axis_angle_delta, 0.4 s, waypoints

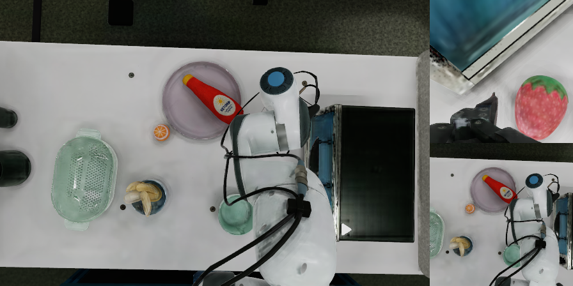R 593 -246 17, -20 -35 -92, -75 66 -8, 78. Camera 504 28 935, 4 -2 -100, 2 -100 3

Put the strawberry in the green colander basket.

position: -0.2 0.2 0.1; rotation: -0.85 0.36 0.39 0.5; gripper: 7.8
